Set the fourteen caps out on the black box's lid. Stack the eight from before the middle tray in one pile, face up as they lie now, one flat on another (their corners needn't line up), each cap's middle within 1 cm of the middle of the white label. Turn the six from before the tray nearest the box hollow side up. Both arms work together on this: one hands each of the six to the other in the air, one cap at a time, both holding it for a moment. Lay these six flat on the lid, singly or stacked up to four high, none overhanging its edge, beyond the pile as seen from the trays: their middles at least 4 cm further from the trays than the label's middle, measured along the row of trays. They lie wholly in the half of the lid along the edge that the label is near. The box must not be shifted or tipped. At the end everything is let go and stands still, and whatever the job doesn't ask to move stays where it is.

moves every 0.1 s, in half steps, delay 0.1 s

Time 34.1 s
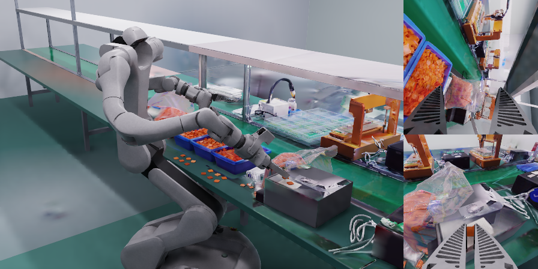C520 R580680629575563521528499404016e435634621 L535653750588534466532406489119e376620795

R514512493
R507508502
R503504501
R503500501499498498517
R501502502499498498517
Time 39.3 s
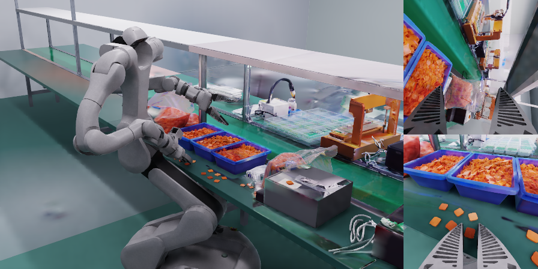C520 R480714743541566563584499446031e385646633 L535653750588534466532406489119e376620795

hold
R498502501500498500495
R498500501500498500495
R498502501500500500494
R498502501500500500494
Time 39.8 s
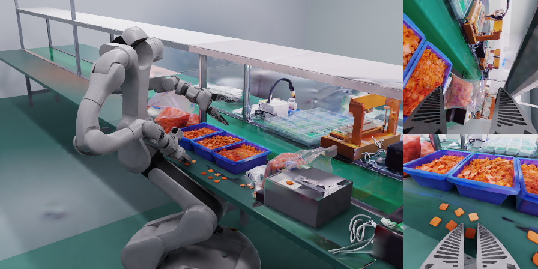C520 R480714744541565563584499446026e385646633 L535653750588534466532406489119e376620795

R498502501500500500494
R498502501500500500494
R498500501500500500494
R500500500500500500494
R500500500500500500494
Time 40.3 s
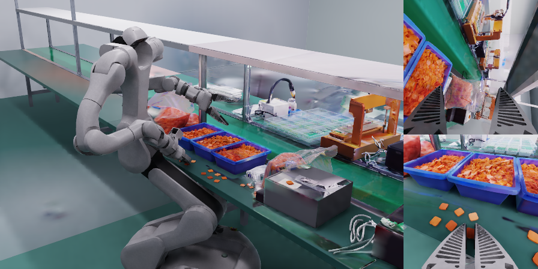C520 R480714744541565563584499446017e385646633 L535653750588534466532406489119e376620795

R500500500500500500495
R500500500500500500495
R500500500500500500507
hold
hold
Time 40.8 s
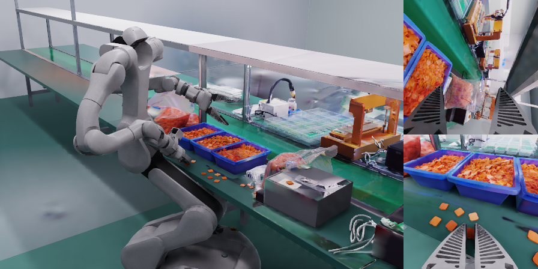C520 R480714744541565563584499446017e385646633 L535653750588534466532406489119e376620795

hold
R499496498500500500508
R497490499
R504472488
R512458474
R536448447500508500500
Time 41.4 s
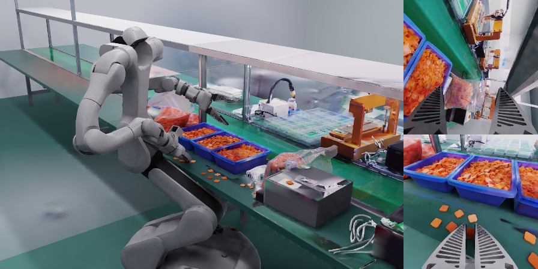C520 R480710742542565563584499446017e385645632 L535653750588534466532406489119e376620795

R559446423500514500500
R576452405499520503500
R585456395499524503500
R592456390498528501500e513506502
R590458391499528503500e519512510
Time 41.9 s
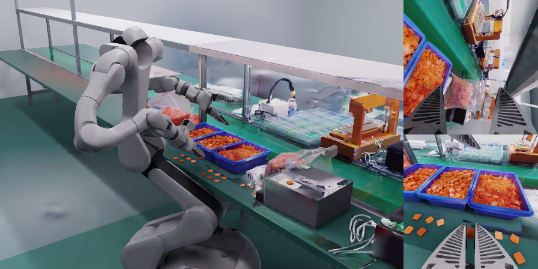C520 R503695717553565554572497431017e390643627 L535653750588534466532406489119e376620795

R588458396501526504500
R594456394503526501500
R600450389502528499500
R601450391500528500500
R603448391500528500500
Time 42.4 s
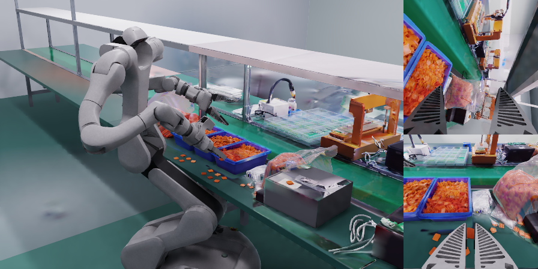C520 R525685689564566540554499416017e401646628 L535653750588534466532406489119e376620795

R605444390499528498500
R607444389501528497500e588488490
R606444392502526499500e591478482
R612454381499524498500
R612464385499518498500
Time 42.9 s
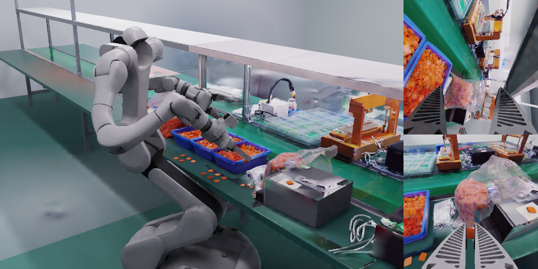C520 R551675661571566524533499405017e420644627 L535653750588534466532406489119e376620795

R615484388499510498500e565442451
R619490383499506496500e563432445
R616488373498504494500
R607488385
R577494419
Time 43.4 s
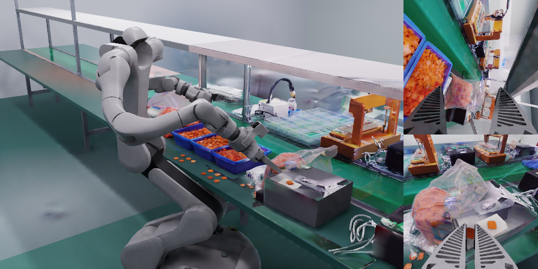C520 R574678638571567521529500404017e434634620 L535653750588534466532406489119e376620795

R554498451
R528508483
R513510495
R505508502
R501506504
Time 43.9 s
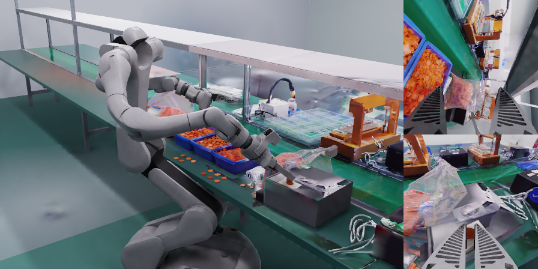C520 R583680628573565520528499404017e441630620 L535653750588534466532406489119e376620795

R499504504500500500516
R499502504500500500516
R501500504500500500510
hold
hold
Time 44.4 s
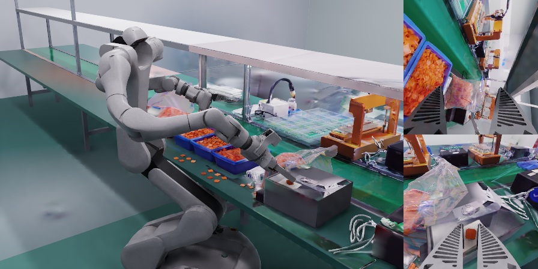C520 R583681629573565521528499404031e441630620 L535653750588534466532406489119e376620795

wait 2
R500496500
R500490500
R496476506
R491462512
R462462541502498499500
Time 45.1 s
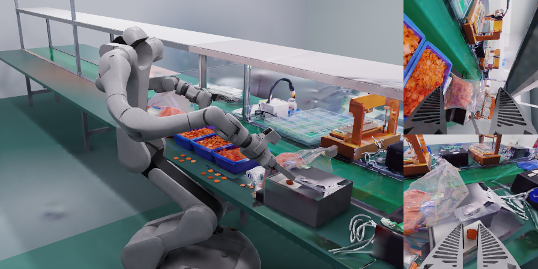C520 R582678629573566520528498404031e439630620 L535653750588534466532406489119e376620795

R431470569503496501500
R399488598503486501500
R384498614501478502500
R376512621501470502500
R379516624503466501500
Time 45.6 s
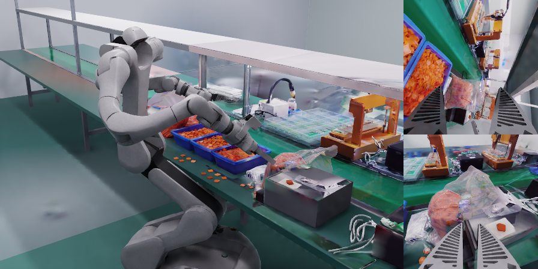C520 R563671650571565528538498408031e427633617 L535653750588534466532406489119e376620795

R386528626503466501500
R393538628503466501500
R398548630502466499500
R400550630502466499500
R399548632502464499500
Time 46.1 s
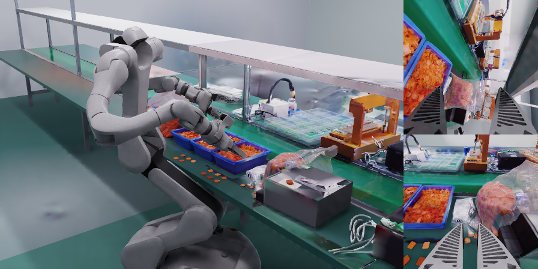C520 R537679682560564548563499423031e411634615 L535653750588534466532406489119e376620795

R402544629502464499500
R402542629504466499500e472524523
R404542628504466499500e479530529
R399544638504464501500
R404538635504466499500
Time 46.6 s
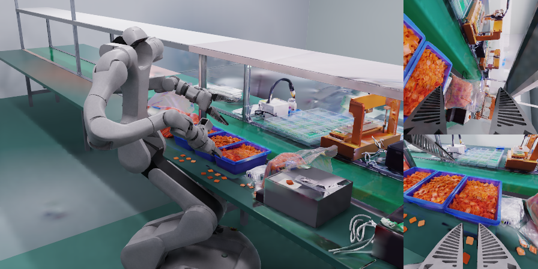C520 R512693713542564564584499445031e404639619 L535653750588534466532406489119e376620795

R411532630506466498500
R413532629506466498500
R428536613503474497500
R440538600503480497500
R468538565502488499500
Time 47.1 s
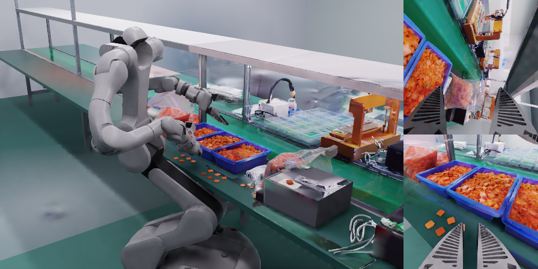C520 R489705744524562574595499470031e404646627 L535653750588534466532406489119e376620795

R490538538e495522534
R500526517e491514522
R494514513
R499504504
R497500503
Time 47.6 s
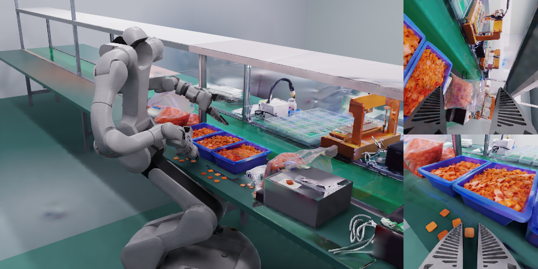C520 R487712750522562575596499473031e404649633 L535653750588534466532406489119e376620795

R495498504
R495498504
R497498503
R497498503
R497498503
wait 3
R498504501
R496508501500502500500
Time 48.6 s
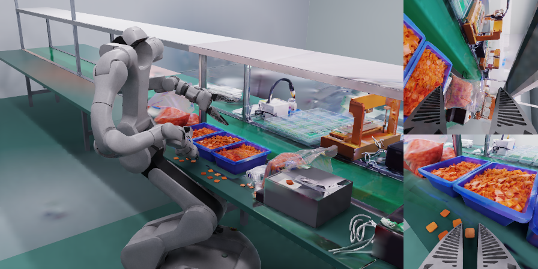C520 R487712751522562576596499473031e404650633 L535653750588534466532406489119e376620795

R498510501
R500510500
R502508499
R502506499
R504504499
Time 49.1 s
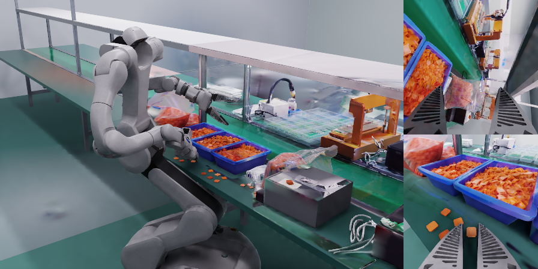C520 R486714751522562576596500473031e403650633 L535653750588534466532406489119e376620795

R503504497
R503502497499500498495
R501502497499500498495
R501504497500500500494
R503502497500502500494
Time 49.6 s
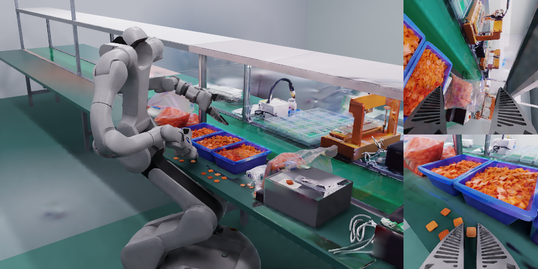C520 R486714751522561576596499473026e403650633 L535653750588534466532406489119e376620795

R502500499500502500495
R500500500500500500494
R501502497500500500494
R499502498500500500494
R500500500500500500494
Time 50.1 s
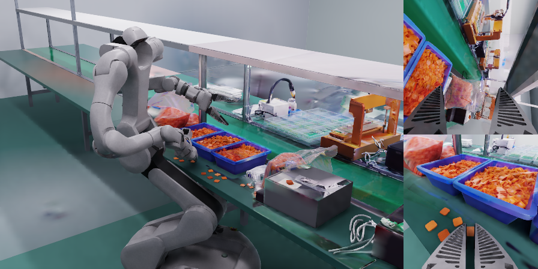C520 R486714751523561576596499472016e403650633 L535653750588534466532406489119e376620795

R500500500500500500495
R500500500500500500495
R500500500500500500507
hold
hold
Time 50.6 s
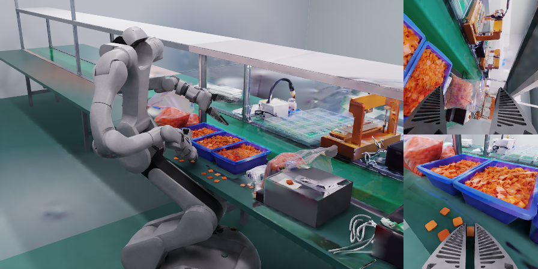C520 R486714751523561576596499472016e403650633 L535653750588534466532406489119e376620795

hold
R500494500500500500508
R499490498
R503472486
R510454475500502500500
R535446445500512500500
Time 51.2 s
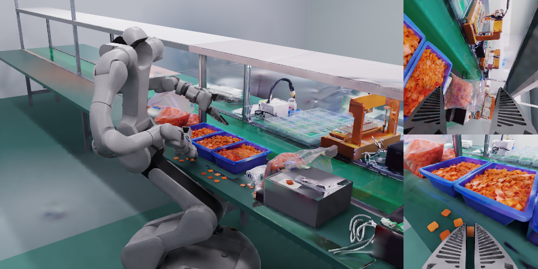C520 R487709749523561576596499472016e402648631 L535653750588534466532406489119e376620795

R554446419500520500500
R568454395498528501500
R576458386499534503500
R580460380499538503500
R577462383499538503500e477494495
